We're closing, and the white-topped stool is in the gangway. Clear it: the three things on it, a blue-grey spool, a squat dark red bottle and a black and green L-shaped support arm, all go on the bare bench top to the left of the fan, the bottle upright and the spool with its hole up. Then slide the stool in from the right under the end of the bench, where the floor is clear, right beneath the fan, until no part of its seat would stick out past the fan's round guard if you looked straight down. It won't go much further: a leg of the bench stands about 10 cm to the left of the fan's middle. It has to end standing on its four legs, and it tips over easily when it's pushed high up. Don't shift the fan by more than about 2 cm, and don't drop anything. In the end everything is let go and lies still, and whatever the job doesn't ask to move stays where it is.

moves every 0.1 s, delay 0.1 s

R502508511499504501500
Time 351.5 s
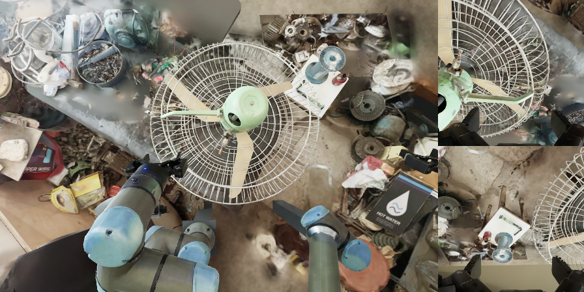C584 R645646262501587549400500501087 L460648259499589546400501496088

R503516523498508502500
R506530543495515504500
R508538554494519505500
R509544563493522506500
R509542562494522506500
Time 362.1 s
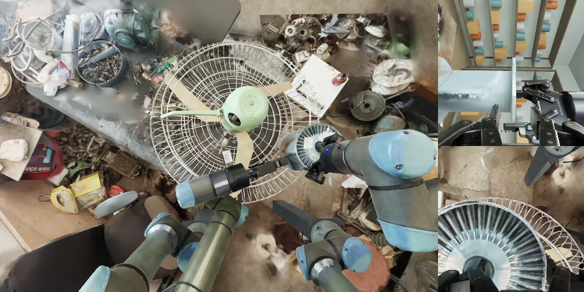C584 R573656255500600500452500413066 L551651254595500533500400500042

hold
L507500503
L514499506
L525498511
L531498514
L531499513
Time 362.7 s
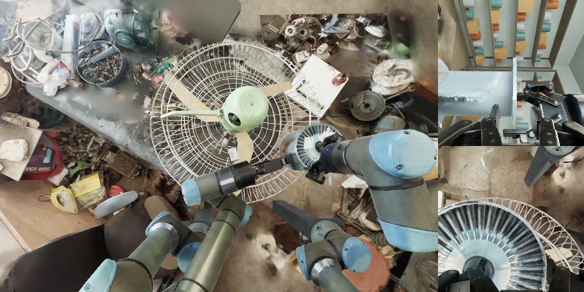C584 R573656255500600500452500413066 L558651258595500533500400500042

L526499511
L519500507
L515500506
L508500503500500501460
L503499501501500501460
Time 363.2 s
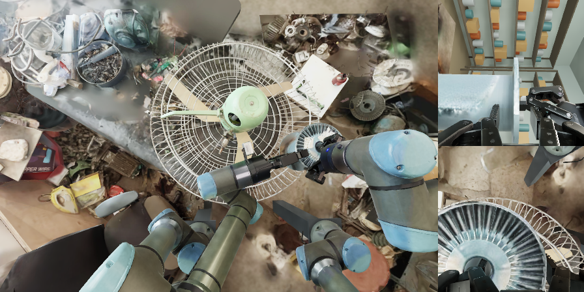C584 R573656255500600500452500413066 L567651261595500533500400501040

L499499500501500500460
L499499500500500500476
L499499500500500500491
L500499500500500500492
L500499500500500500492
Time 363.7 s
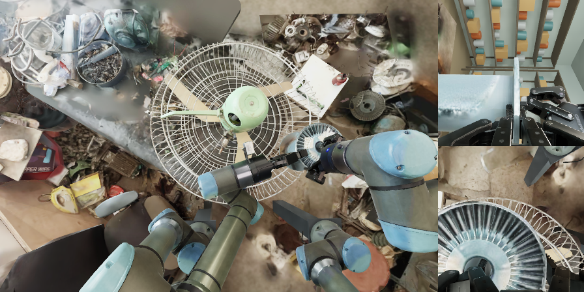C584 R573656255500600500452500413066 L567651261595501532501400500009

hold
hold
hold
hold
R500500500500500500514
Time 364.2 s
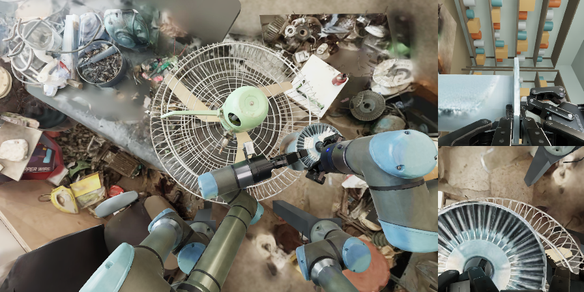C584 R573656255500600500452500413066 L567651261595501532501400500009

R500499500500500500509
R500499500500500500509
R500499500500500500506
R500486500
R500472499
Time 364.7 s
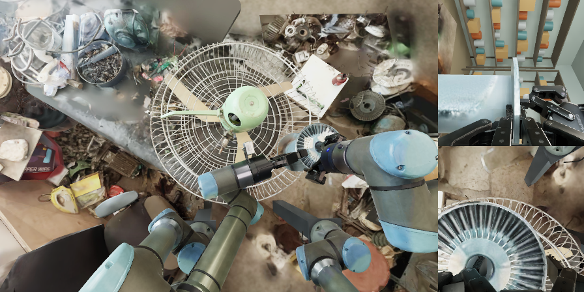C584 R573655255500600500452500413075 L567651261595501532501400501009

R510458502500501501500
R521456504501501502500
R545469509503502504500 L492497499499498502492
R562485511505503505500 L485494498498497505492
R572500514505504506500 L472489497495494510492
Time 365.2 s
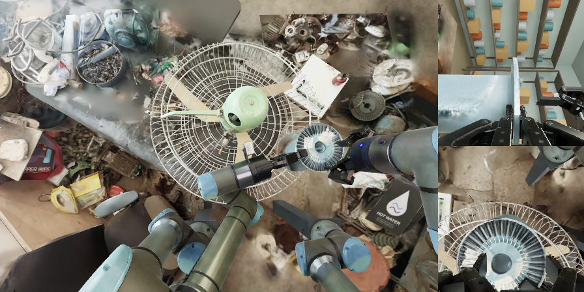C584 R583639257497600503450501413075 L565650261594502533502400501009

R570503517505504506500 L464487496494492513492
R565512521506503507500 L458484494493490514492
R562519524507504507500 L458485494493490514492
R555531529507504508500 L459485494493490514492
R551538532506504508500 L458484495493490514492
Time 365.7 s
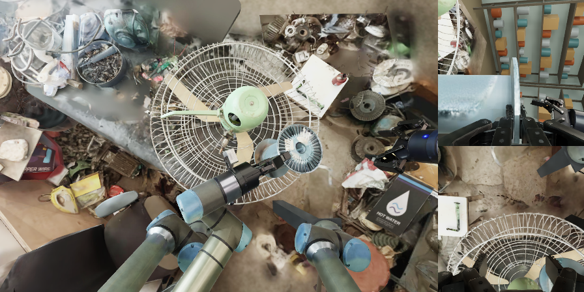C584 R617645268486598514444504417075 L547643258585527545523404514009

R548545535507504508507 L455485496493489513492
R548547536507504508507 L451486497493488511492
R547548537507505508509 L445488499494486509492
R546548537506504509500 L440490500495485508492
R543549538506504508505 L434493502495484506492
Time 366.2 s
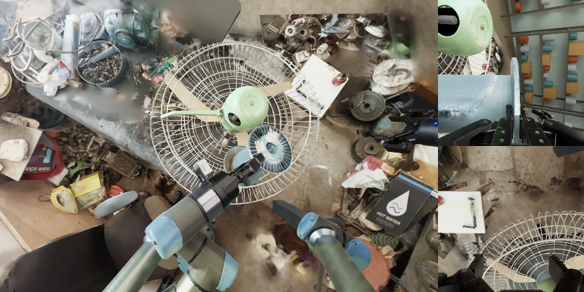C584 R637664283476594525438505422083 L527637257571544555534410528009

R541550538506504508500 L430494502496483505492
R538552539506504507500 L425496504496481503492
R536553539506504507500 L423496504497480503492
R533555540506503507500 L421498506497480502492
R531556541505503507500 L422497505498481502492
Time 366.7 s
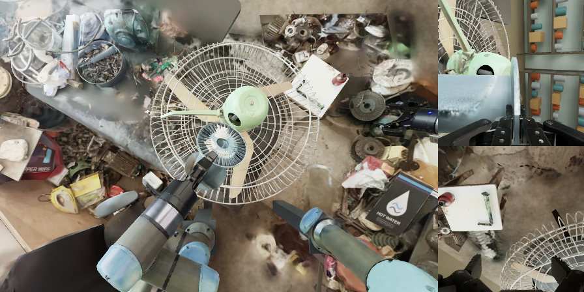C584 R655686301468588536433506426086 L494634258549552570529415543009

R528558542505503507500 L422500507498483501492
R526558542505503506500 L423501508499484501492
R525558542505503506500 L423504511499485501492
R525559542504503506500 L424504512501485501492
R525558543504504506500 L424507515502487500492
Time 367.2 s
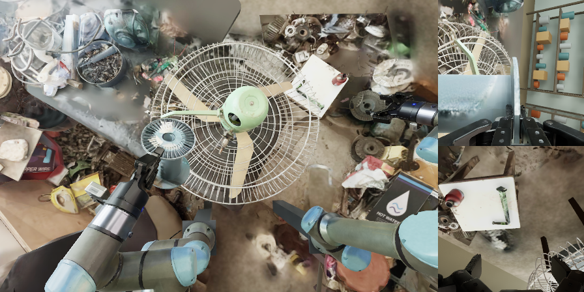C584 R668712320462581545429505430086 L458634262528554579518416551009

R525558543505503506500 L425509516503488500492
R525558542505503506500 L425511518503490500492
R526559542505503506500 L426512518504491500492
R525559542504504506500 L426514520505493499492
R525559543505503506500 L427516522506494499492
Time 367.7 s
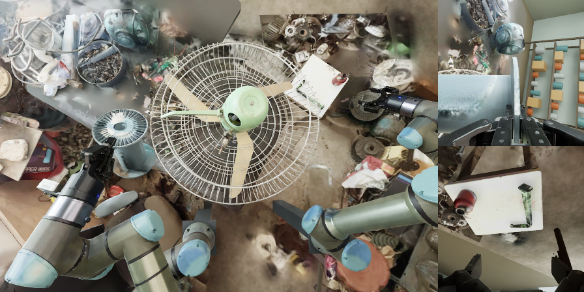C584 R679738339457573553425504434086 L424638269514549586509413548009

R525558542505503506500 L427517523506494499492
R525558542505503506500 L427517523506494499492
R525559542504503506500 L427516522507494499492
R525559543504503506500 L427517522507495499492
R524559542505503506500 L430520523507495499492
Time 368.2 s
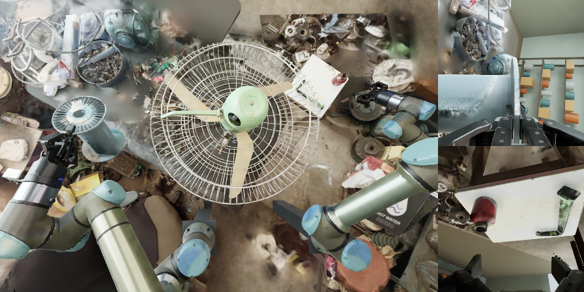C584 R693767361454564561421502438086 L387646281505539592503408538009

R524559542505503506500 L433523524507495499492
R519549534504502505500 L439530526508495499492
R516538526503502504500 L443535526509496499492
R506520512 L450543529510498499492
R502510505 L454547529511498499492
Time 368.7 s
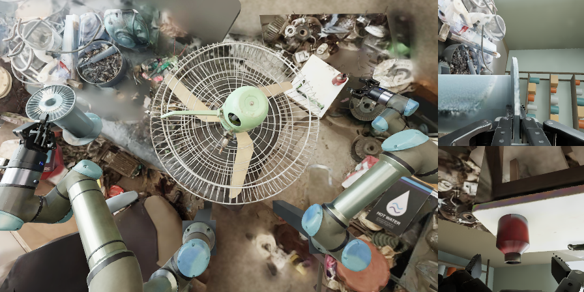C584 R701786376452557567419500441086 L360659292499526597500403526009

R499502499 L462555532512499500492
L466559532513499500492
L469563534513500500492
L470564534513500499492
L477554528510501499492
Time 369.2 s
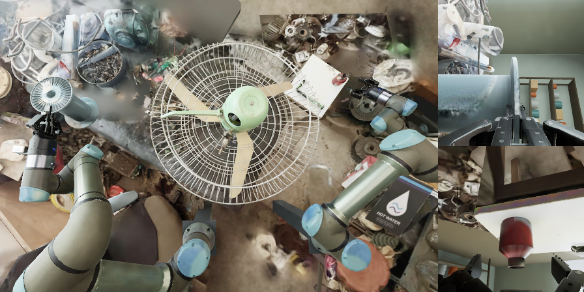C584 R701786376452557567419500441086 L343685307498505600500400505009

L483543522508500500492
L492522511504500500492
L496511505
hold
hold
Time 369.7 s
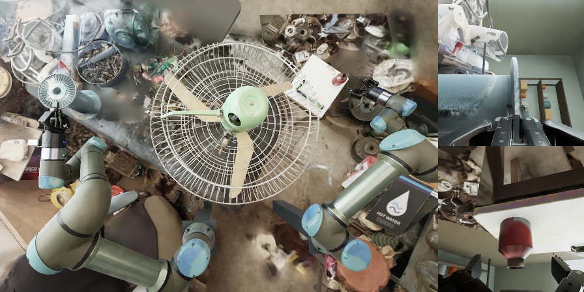C584 R701787375452557567419500441086 L339695313498498600500400498009

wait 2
R496505504 L500507500
R493510508 L500513499
R487517516 L500521499
R484522520 L499525499
R482523522 L499521499
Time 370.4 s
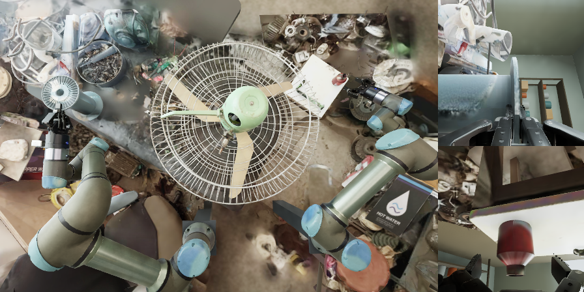C584 R698791379452557567419500441086 L339700313498498600500400498009

R484522520 L500514499
R486519518 L500507500
R488518517 L500505500
R490514514 L500503500500500500533
R492511512 L501502500500500500533
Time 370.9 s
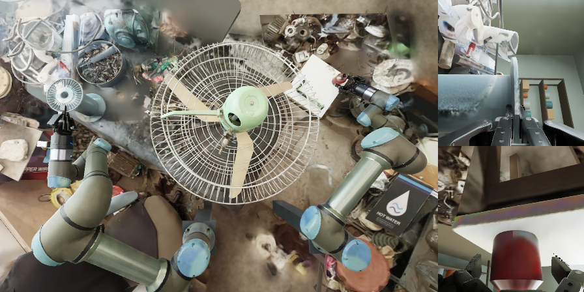C584 R692801387452557567419500441086 L339705312498498600500400498009

R495505506500500499460 L500502500500500500533
R498501503500500499460 L500502500500500500522
R499498500500500500460 L500502500500500499509
R500496502500500500460
R500496502500500500460
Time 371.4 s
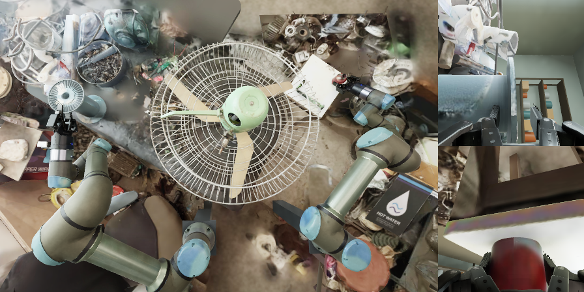C584 R690804388452557566419500441064 L339705312498498600500400498041

R501496502500500499460
R501496502500500499460
R500496502
R500496502
R500496502
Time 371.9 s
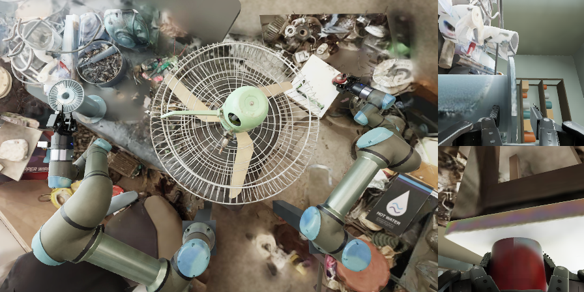C584 R691804388452558566419499442063 L339706312498498600500400498041

R500496502
R500496502
R500496502
R500497501
hold
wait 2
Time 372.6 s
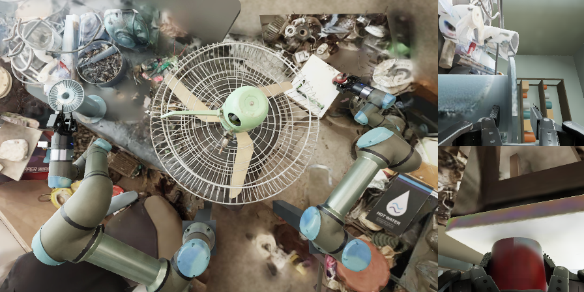C584 R690803389452558566419500442063 L339706312498498600499400498041

hold
R500486500 L500500491
R500472500 L500500481
R499449499 L504495464498500500500
R499436498 L508489455498500499500
R494431489500498500490 L527476457491500494500
R490435480500497500490 L543466466485500490500
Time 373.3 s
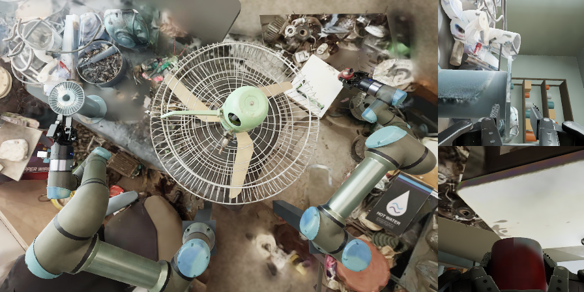C584 R690784388452558566419500441063 L341705300498502600497400502041

R484443465500495501490 L557455472479500487500
R481446457500495501490 L558455473479499487500
R477450450500494500490 L559455473479499486500
R476451449501494500490 L559456473479499486500
R476452448501494500490 L559455474479500486500
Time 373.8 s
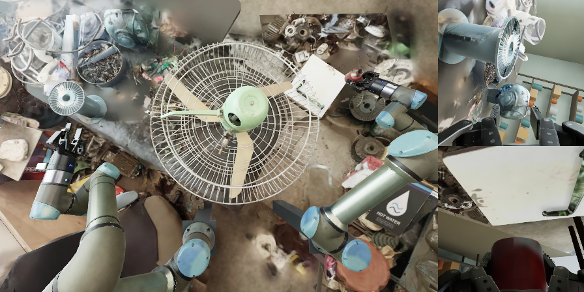C584 R681758371447558562424500435063 L366687287501533594476409532041

R477452448500494500490 L559455473479500487500
R476451448500494500490 L560458474480500488500
R476451447500494500490 L562461475480500489500
R476451447500494500490 L564466478482501490500
R477451448500493500490 L565467479483503492500
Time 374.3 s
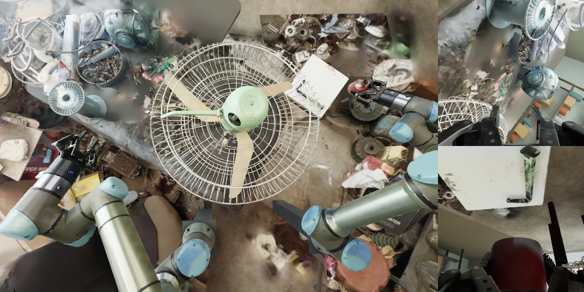C584 R669734344440557556431500427063 L396668274512564576458434562041

R476452448500493500490 L568473482485505494500
R475453448500494500490 L570476484485506496500
R473455449500494500490 L572483487487507499500
R472456451500494500490 L573486488488508500500
R468460453500493500490 L575491490489510502500
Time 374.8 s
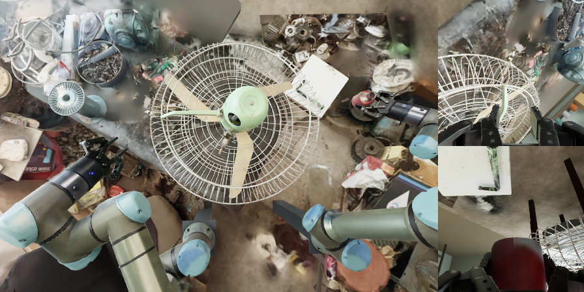C584 R658714323435558550439500421063 L425660267522577559460451578041

R465462454500494500490 L576493491489510502500
R461466456500493500490 L576493492490511503505
R459467458500493500490 L576493492491511503505
R454471460500493500490 L577494492491511503505
R451473461500493500490 L577494492491511503500
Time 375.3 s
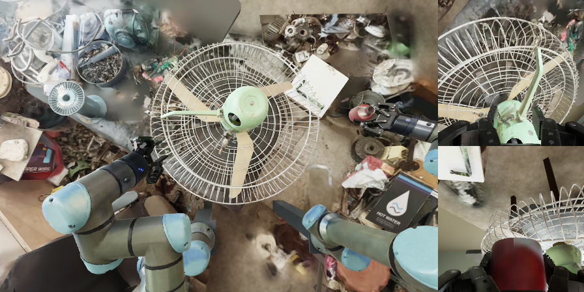C584 R641698303430558543447500415063 L460657263527587541476465591046

R447477463500493500490 L577494492490511502500
R446479464500493500490 L576493492490511502500
R441483466500493500490 L576494492490511503500
R439485468500493500490 L576494492490511503500
R435488470500493500490 L576495492490511503500
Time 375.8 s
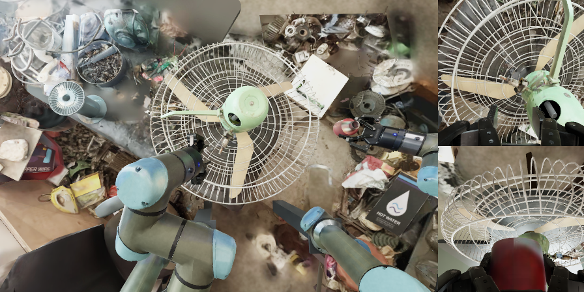C584 R616688286426558535457500410063 L495655260529594521494480598047

R433490471500493501490 L576494492490510502500
R431492472500493501490 L577495492490511502505
R431493473500493500490 L577494492490511502505
R430493474500493500490 L563495493492509502505
R430493474500492500490 L548495494494506502500
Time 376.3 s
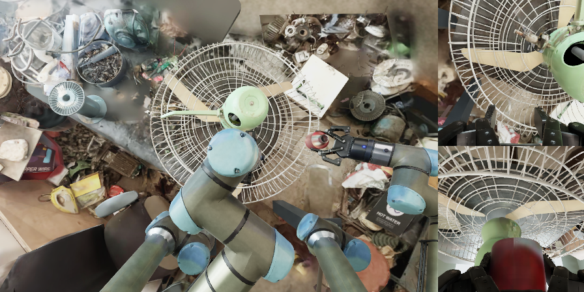C584 R582683272423558526469501405063 L532653256526597499513498599052

R429493473499492501490 L524497497497503501500
R430492473499493500490 L511498499
R430493473499493500490
R430493473500493500490
R443495478500494500490
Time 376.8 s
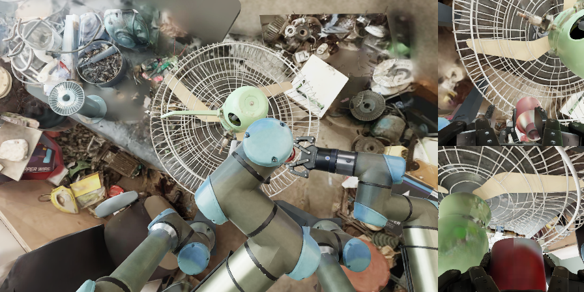C584 R553680261420558517479500402063 L538653255525597495516501599052

R455496482500495500490
R478499492
R490500497
hold
hold
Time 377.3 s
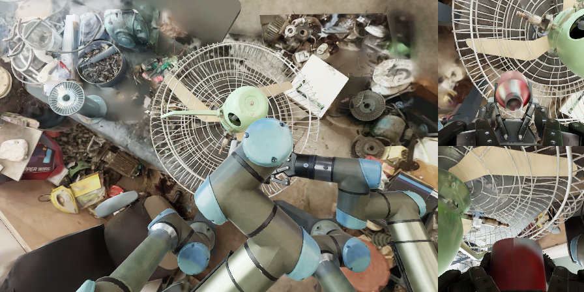C584 R538679255419558513485500401063 L538653255525597496516500599052

hold
L500508499
L501517499
L503527499
L506529499
L506525498
L505520498
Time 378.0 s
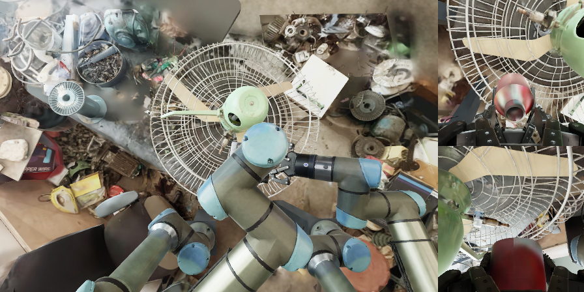C584 R539679256419558513485500401063 L539661255525597496515500599052

L502510499500500500460
L500504499500500500460
L499500499500500500460
L500501499500500500466
L500502499500500500470
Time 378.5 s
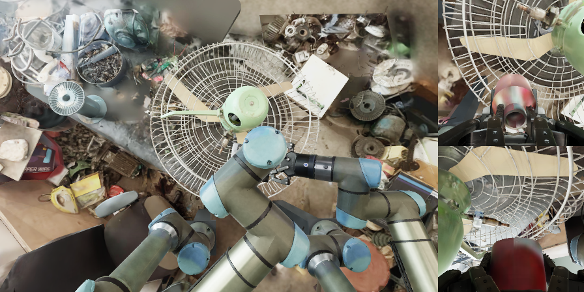C584 R538679256419558513485500401063 L540664255526597496515500599030

L500502499499500500470
L500502499499500500470
L500501499
L500501499
L500501499
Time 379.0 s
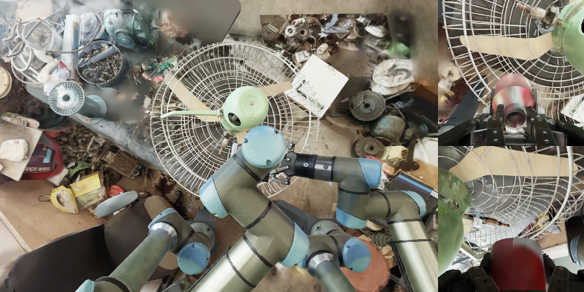C584 R538679256419558513485500401063 L540664255526596496515500599030

L500502498
L500502499
L500501499
L499501499
L500501498
L500502499
L500502499
R501500500500500500524 L500502499
R502499500500500500524 L500502499
R502499500500500500524 L500502499
R501499499500500500519 L499502499
R513498497500500500507
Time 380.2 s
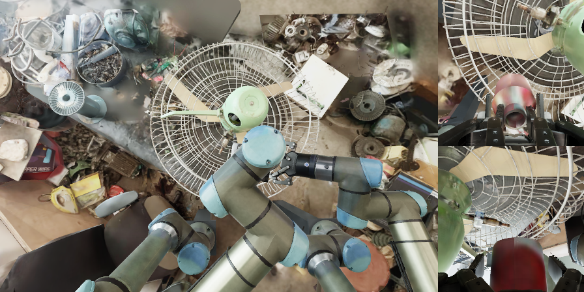C584 R539678256419558513485500401084 L540664255526596496515500599030

R527496495
R551495493500501500500 L486499500500497500490
R565496493499502500500 L473498501500494500490
R575501497500503499500 L449496502500489500490
R575507501499504498500 L435495503500487500490
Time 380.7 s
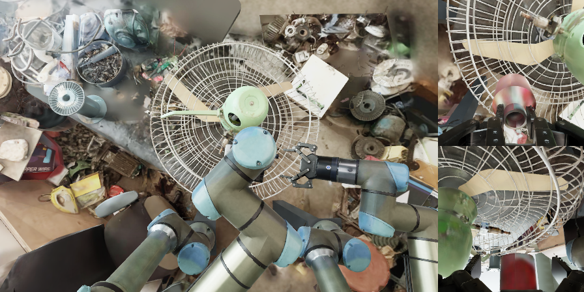C584 R558677254420558513483499401087 L534664255526596497511500599030

R575512504499505497500 L424495503500484500490
R575513504499506497500 L425495503500484500490
R575514504499506497500 L426495503500484500490
R575514504499506497500 L426494504500485500490
R575513505499506497500 L426495506500485500490
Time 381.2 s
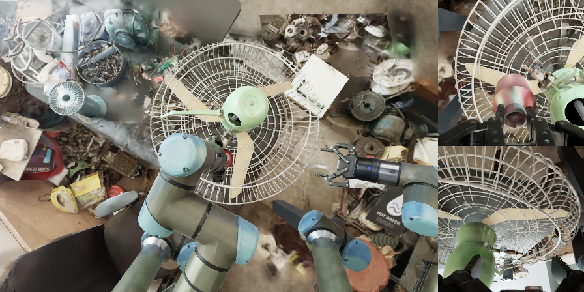C584 R593682255424561519475499403087 L501662256526597503487500599030

R574513505499506497500 L427496508500484500490
R572515506498506497500 L429497512500484500490
R569517508498505497500 L431498515500484500490
R562522513499505497500 L433500521500484500490
R556526518499505497500 L434502524500483500490
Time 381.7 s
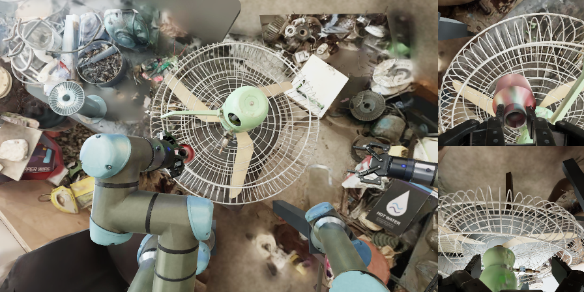C584 R626689259429566525466498406087 L468661261524597509462501593030

R546532524499505498500 L436504530501483500490
R540536529499505498500 L438505532501483501490
R530542535499505498495 L440507538500483501490
R523545539499505498495 L441508541500483500490
R514551545498504498492 L443510546500482500490
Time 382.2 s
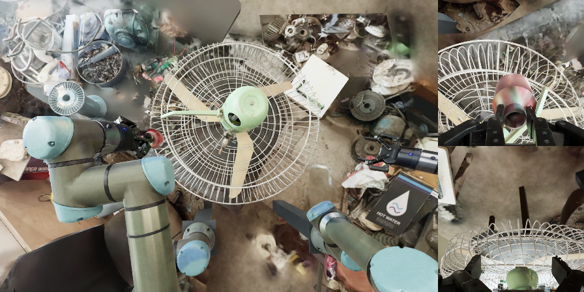C584 R645705271434569530458499409085 L440663276520597515439500579030

R510554548499504499500 L444511548501482500490
R506557551499504499494 L445512551500482500490
R506556551499504499500 L444513551500482500490
R505556552498504498494 L448516549500483500490
R506556551499504498500 L450520547500484500490
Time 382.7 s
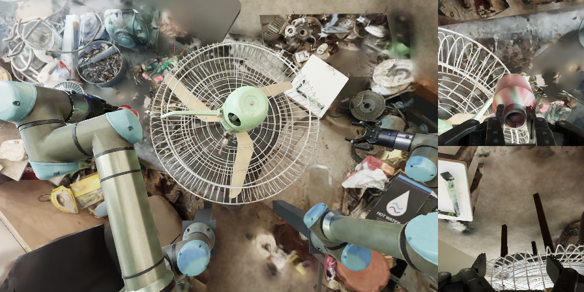C584 R650730294438571533452499412076 L415669298516597521419500559030

R506556551499504498494 L456527544500487500490
R506556551499503498500 L460533542500489500490
R506556551499503498494 L467542537500492501490
R506557551499504498500 L471548535500493501490
R506557551499504498494 L479557531500496500490
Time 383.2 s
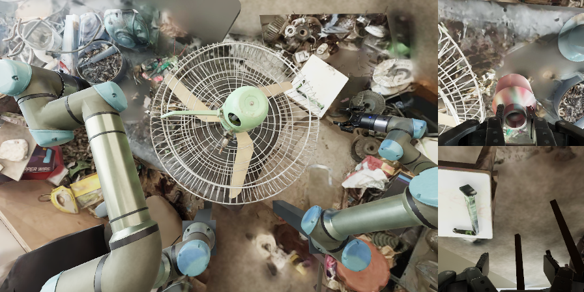C584 R654755318443574536447500415068 L397684317511597523410500544030

R505557551498504498500 L483562529
R506557551499504498495 L487567526
R506557551499504499500 L487570525
R504547541499503499500 L490558520
R502537531 L492545516
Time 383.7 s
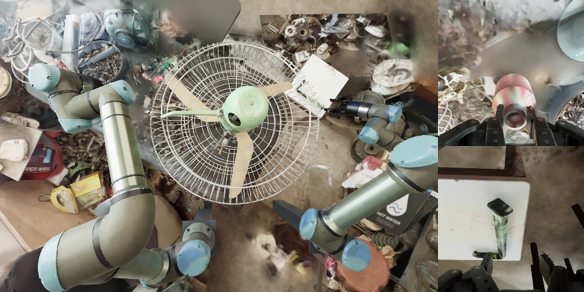C584 R658781341447576538441500419062 L389712329511597523409500541030

R500519515 L496522508
R500508507 L498509504
hold
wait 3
R495505502 L499505500
R492510504 L499511500
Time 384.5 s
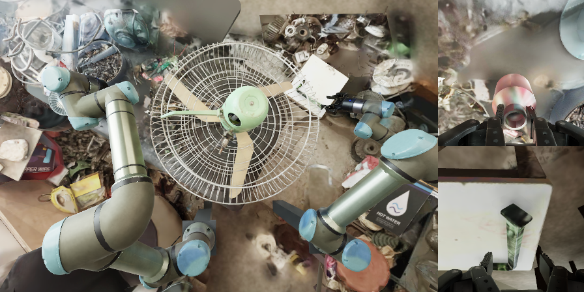C584 R658788347448576538441500420061 L388721332511597523409500541030

R487519508 L499520500
R484524510 L500525499
R482526511 L500521499
R483525511 L500515499
R485522510 L500509500
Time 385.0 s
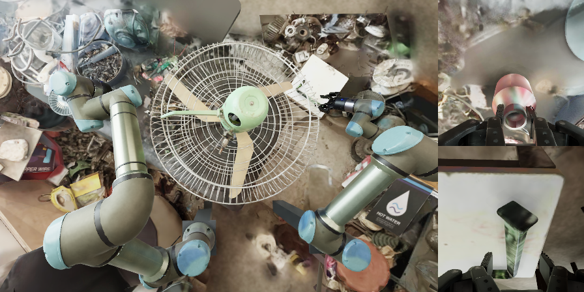C584 R652796351448576538441500419061 L388728332511597524409500541030

R487520509 L500507500
R490516506 L500505500500499500522
R491514505 L500504499500499500522
R495508503500501500460 L501503499500499500522
R498503501500501500460 L500502499500500500515
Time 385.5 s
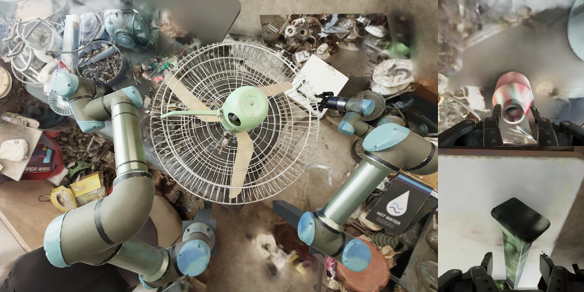C584 R647804355448576538441500420061 L388730332511597524409500540050

R501500499500500500460
R500501499500500500460
R500500499500500500469
R501500500500500500472
R500500499500500500472
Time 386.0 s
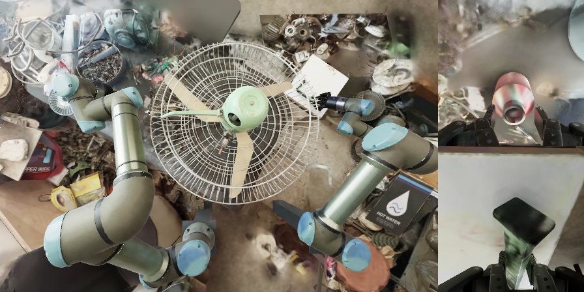C584 R647804355448576538440500420027 L388731332511596524409500540052

R501500500500500500472
hold
hold
hold
R501485500 L500486500
R500471500 L500471500
